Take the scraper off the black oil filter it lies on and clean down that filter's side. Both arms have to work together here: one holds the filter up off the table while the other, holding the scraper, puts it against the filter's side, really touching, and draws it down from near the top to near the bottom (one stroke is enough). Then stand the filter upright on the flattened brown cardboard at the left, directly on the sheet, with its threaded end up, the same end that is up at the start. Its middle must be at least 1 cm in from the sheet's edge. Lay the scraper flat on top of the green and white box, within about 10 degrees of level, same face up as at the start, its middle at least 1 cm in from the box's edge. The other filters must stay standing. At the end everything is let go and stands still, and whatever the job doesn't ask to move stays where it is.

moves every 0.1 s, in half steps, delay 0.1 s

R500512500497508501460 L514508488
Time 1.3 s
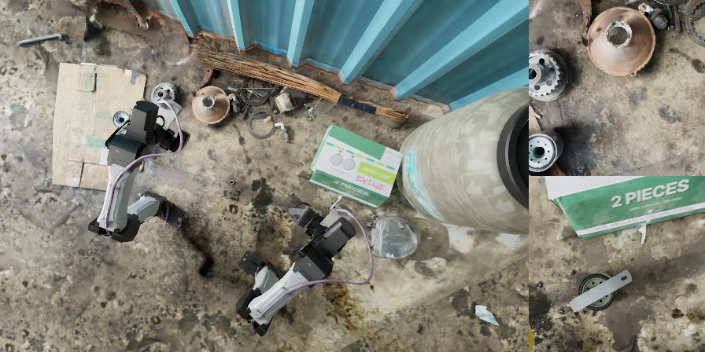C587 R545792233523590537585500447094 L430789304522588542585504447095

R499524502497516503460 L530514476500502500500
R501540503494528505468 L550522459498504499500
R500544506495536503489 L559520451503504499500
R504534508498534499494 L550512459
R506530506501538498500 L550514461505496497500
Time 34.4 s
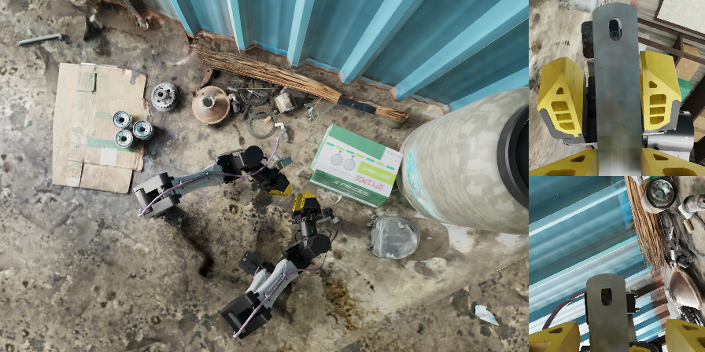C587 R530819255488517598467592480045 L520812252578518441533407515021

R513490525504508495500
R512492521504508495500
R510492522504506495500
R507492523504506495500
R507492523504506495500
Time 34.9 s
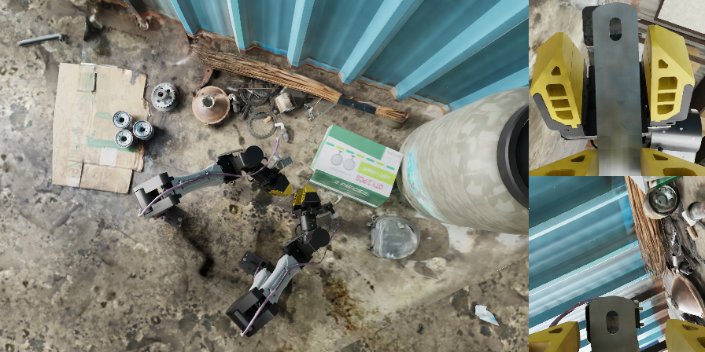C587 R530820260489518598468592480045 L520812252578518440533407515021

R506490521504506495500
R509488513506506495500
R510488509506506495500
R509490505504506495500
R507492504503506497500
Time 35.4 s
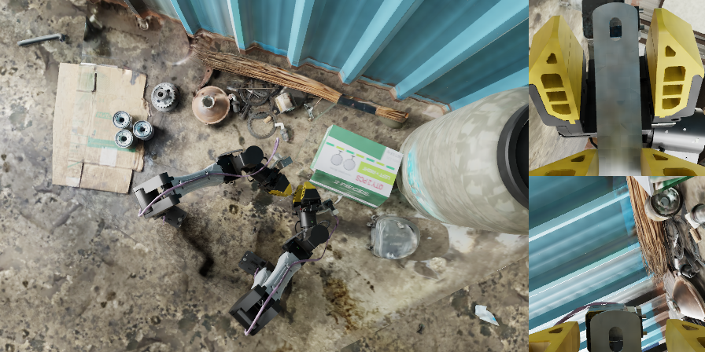C587 R530820262490517598468593480045 L520812252578518440533407515021

R507492504503504497500
R505492504503504497500
R503492503
R503494503
R501496503
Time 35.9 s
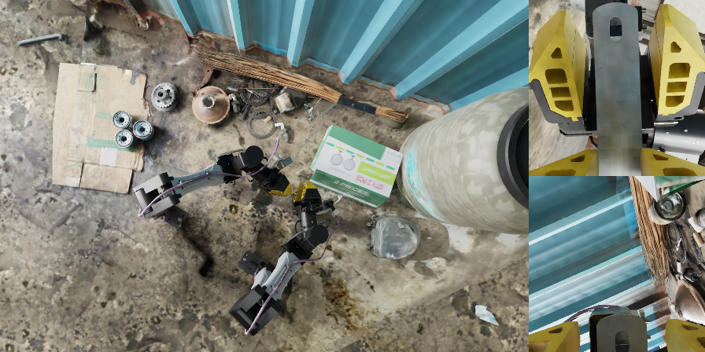C587 R531819262491517598469593481045 L520812252578518440533407515021

hold
hold
hold
hold
R498502499500500500460
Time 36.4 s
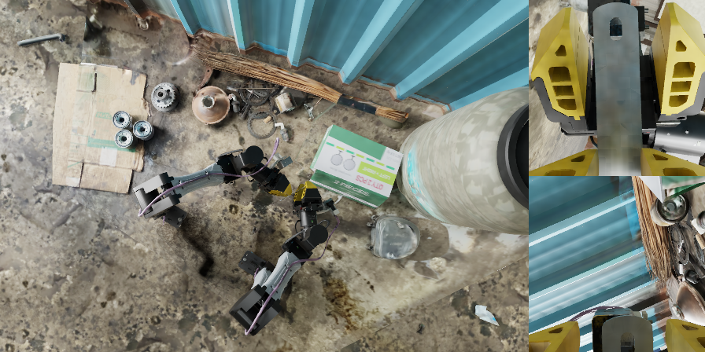C587 R531819263492516598469593482045 L520812252578518440533407515021

R497504501500500500460
R497504501500500500475
R498504499500500500479 L500504500
R498504499500500500479 L501504498
R498504499500500500479 L501504498
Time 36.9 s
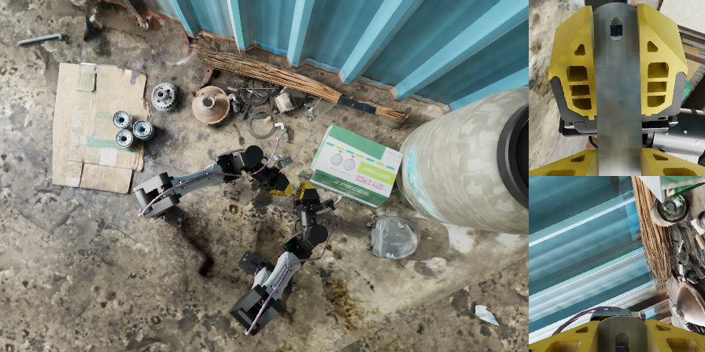C587 R531819263492516598469593482022 L520812252578518441532407515021

R498504499 L501504498
R498504499 L499504497
R498504499
R498504499
R499504497
R499504497
R499504497
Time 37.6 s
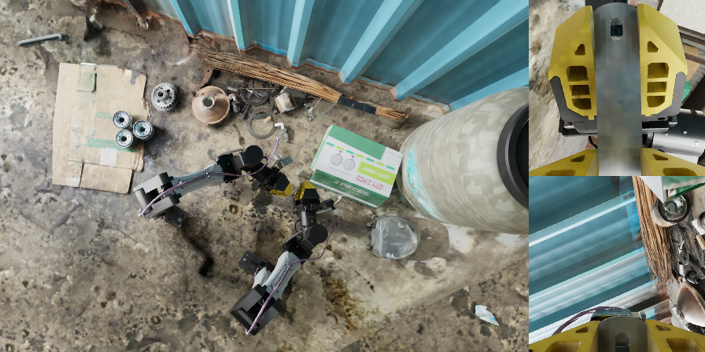C587 R531819263492516598470594482022 L520812252579518441532406515021

R499504497
R499504497
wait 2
L499502502499498502540
L499502502499498502540
L500502500500498500540
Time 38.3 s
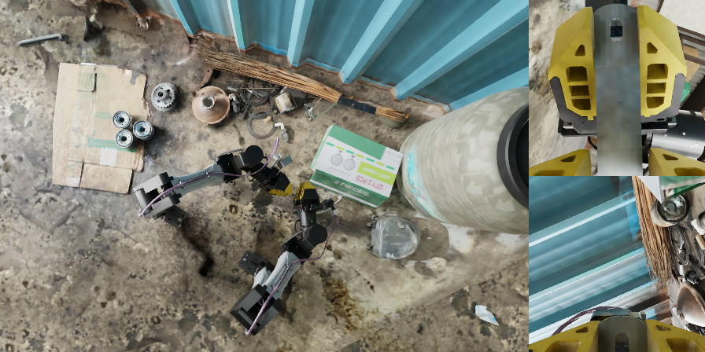C587 R531819263492516598469594482022 L520812252579518441533407515044

L499502497500500500536
L499500497500500500530
L498498499501502498514
hold
hold
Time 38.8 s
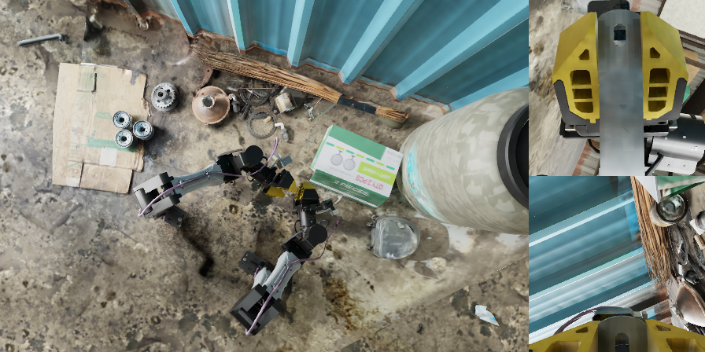C587 R531819263492516598469593482022 L520813253579519442534407516094

L499496497
R505500497498498499490 L480492511
R511502493496496499490 L463490526
R518502489493494496490 L448492526511506504500
R526502485491494495490 L442488524523510507500
R533502483487492494490 L462488495536516513500
R532508476485488493490 L483490474541520515500
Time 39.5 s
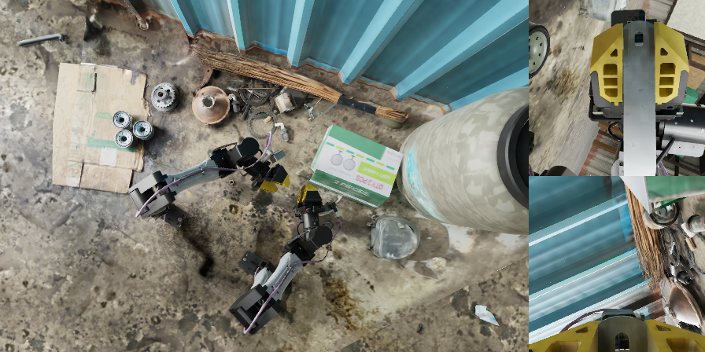C587 R534820261491520598471593479022 L514815257578525442538408512094

R535514473481486494490 L497502463547520519500
R535522469478484495490 L500518454547518525500
R533526468478484497490 L501528456548514527500
R530528465478482497490 L503536463549512530500
R526528464477482499490 L503546470549508532500
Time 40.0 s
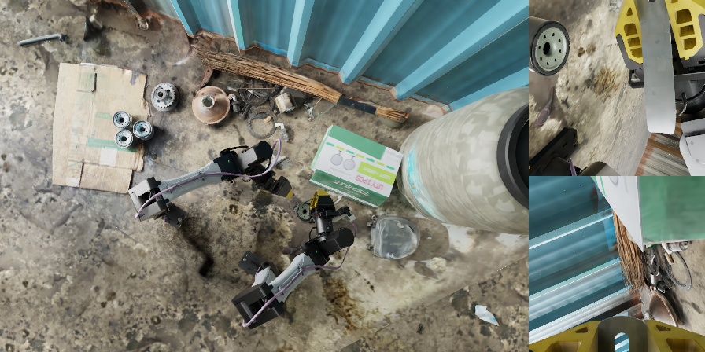C587 R544821255488530595478592468022 L516813250568547444545412482094

R524526461478482497490 L504548472551506532500
R523526461478482497490 L506544475551504530500
R523526459477482499490 L507538477552502529500
R523526461477482499490 L508534480552500529500
R523524459477484499490 L508532481554498529500
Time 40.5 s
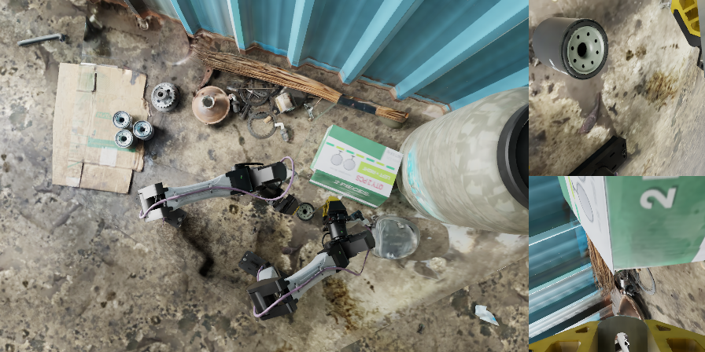C587 R553825249484543589485588455022 L519819242556571457555429456094

R522526456477486499490 L509532484554496527500
R524526455475488499490 L507532483554494527500
R526528456475488499490 L506532487554492527500
R528528456473488500490 L505530489556490528500
R528528456473488500490 L505528491556488528500
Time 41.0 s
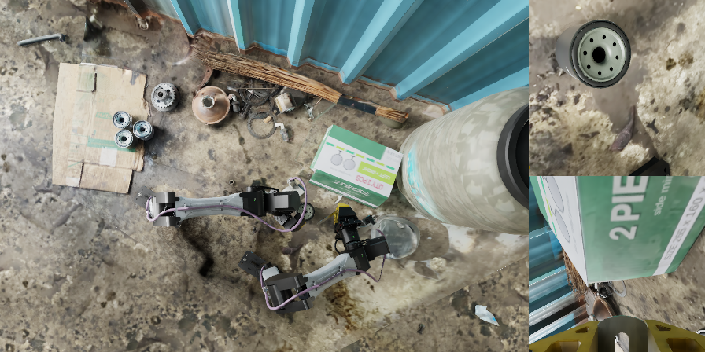C587 R562827243481554582494583444022 L523824234546587481562453437094

R528526456473488500490 L503526490557486526500
R526526456475488501490 L500526494555482525500
R524524457475490501490 L499526496555480525500
R516524461478492504490 L501534504554480523500
R508520467482494505490 L500538513548480521500
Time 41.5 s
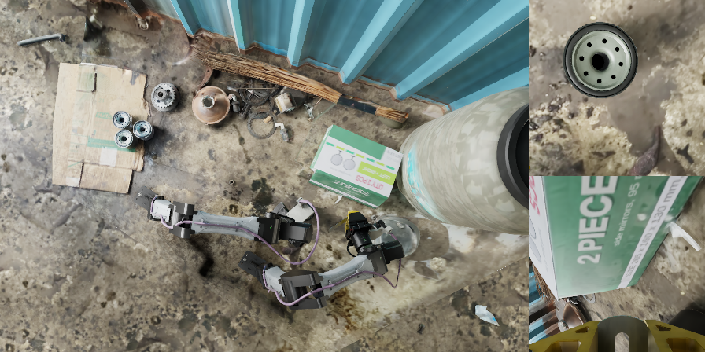C587 R571831236480565574503575434022 L528829227536593509568481430094

R504518474483494507490 L496540520542482519500
R500514479487496509490 L492526525533486514500
R498512485489498509490 L492518527524490510500
R496512484491500510490 L492512527517492507500
R496510486493500510490 L495510522513494504500
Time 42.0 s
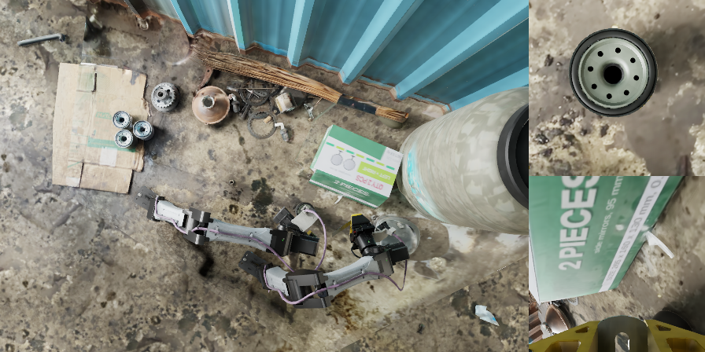C587 R573832233480570569507571430022 L530836227528592527573498432094

R498510487493500510490 L498516520511494505500
R498510487493500510490 L500520521511496505500
R497510489493500510490 L500522521511496505500
R497510489493500510490 L502522520510496503500
R495510488495500511490 L500516519510496503500
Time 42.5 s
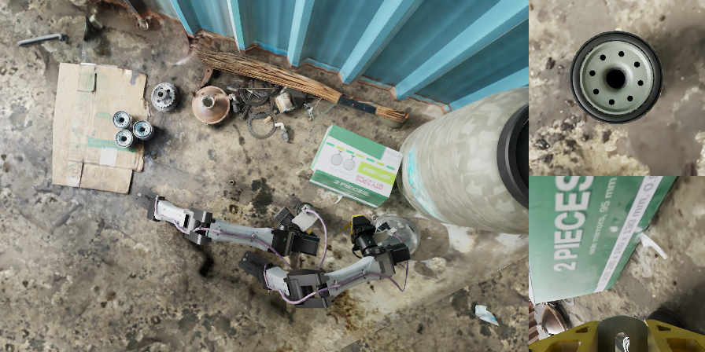C587 R574833232480571568508570429022 L530839227527592529574499432094

R495508490495500511490 L497514518509496505500
R492508491495502511490 L492514519511496505500
R494508492495502511490 L492514519510496507500
R492508491495502511490 L492514519510496507500
R494506494497502510490 L490514518508496507500
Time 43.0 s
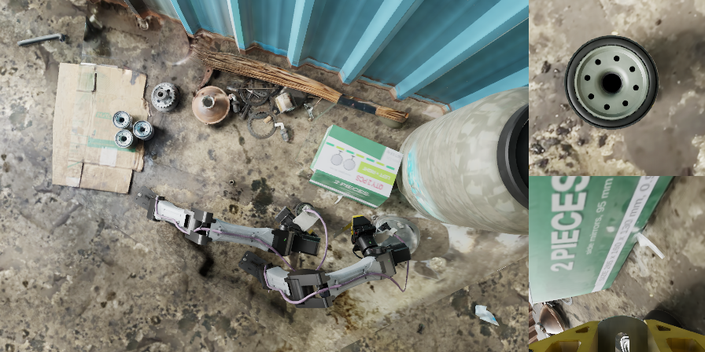C587 R574833232479571567508569428022 L531839228528591529574499433094

R495504494498502508490 L491508516508498507500
R497502497 L492500512505498504500
L493498508
L497498503
hold
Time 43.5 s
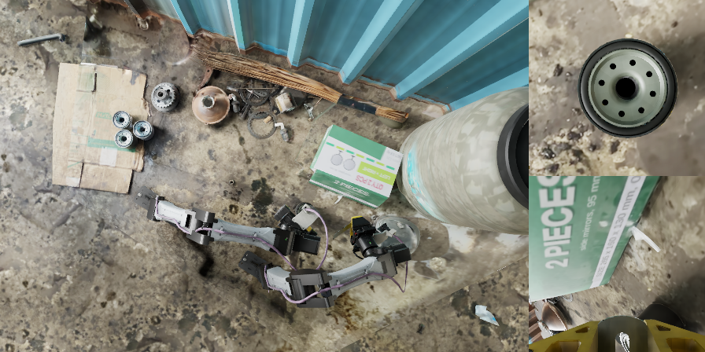C587 R573834231477572566505569427022 L530841230525591533575503433094

hold
hold
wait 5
L517512505
L532528512
L536544518
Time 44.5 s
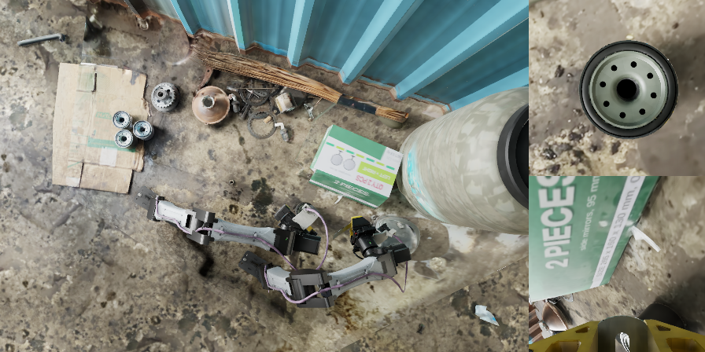C587 R573834231477572566504568427022 L531841230526591533575503434094

L530554520
L522550515
L521534506
L518528501
L513528500
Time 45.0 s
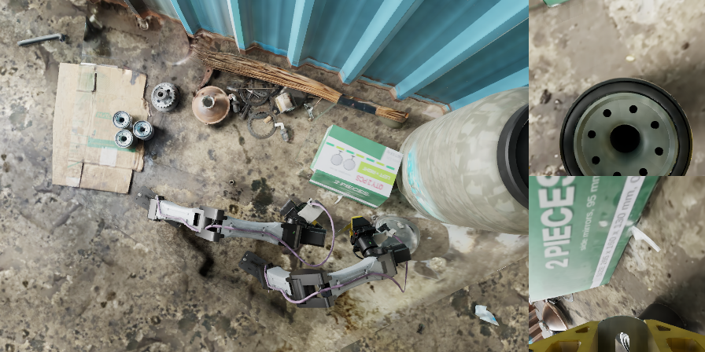C587 R573834231477572566504568427022 L536849234524591534576504435094

L510532501
L508534502
L503536503
L501538503
L500536500
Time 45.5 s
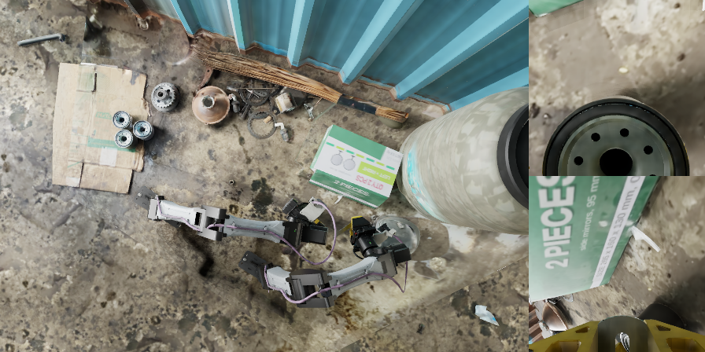C587 R573834231477572566504568427022 L538851236526590534576503435094

L501530498
L499524496
L497522495
L497520495
L497518495
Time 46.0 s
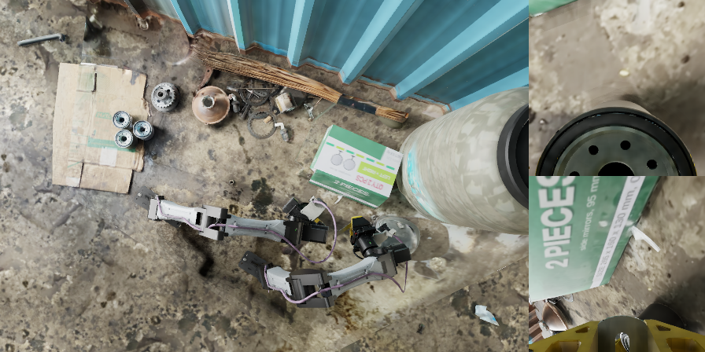C587 R573834231477572566504568427022 L539853236526590534576503435094

L495520494
L495518496
L497514497
L501504498
hold
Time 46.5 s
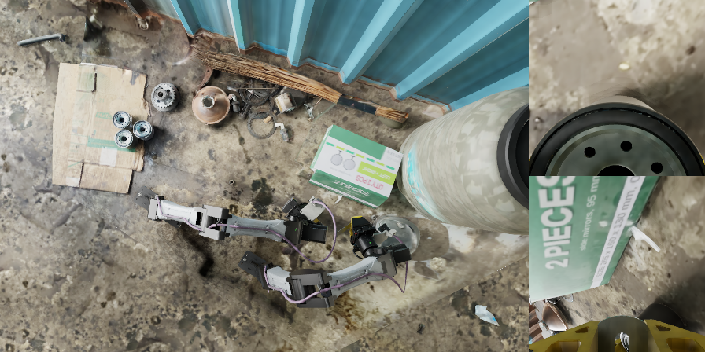C587 R573834231477572566504568427022 L538856235525591533575503434094

hold
hold
L500496500500500500460
L500496500500500500460
L500496500501500498460
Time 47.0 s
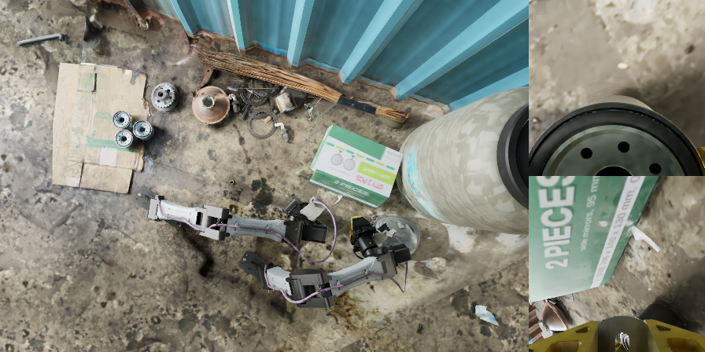C587 R573834231477572566504568427022 L538856235525591533575503433071

L500498500501500498460
L500498500500500500460
L500498500500500500460
L500474500
L500450500
R487498509494498498490 L493422502
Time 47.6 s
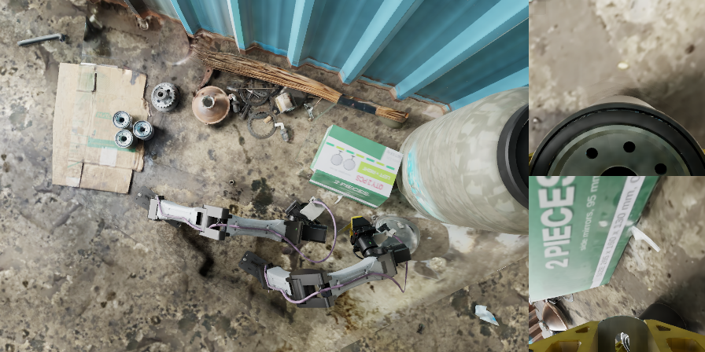C587 R573834231477572566504568427022 L538855235524591532574504433066

R473496519491496495490 L492396504501500496490
R465494525487494494490 L486390506
R449482537481492486490 L462392514506498495490
R443470543477492478490 L444390518507498492490
R436468545474492475490 L428388524509500490490
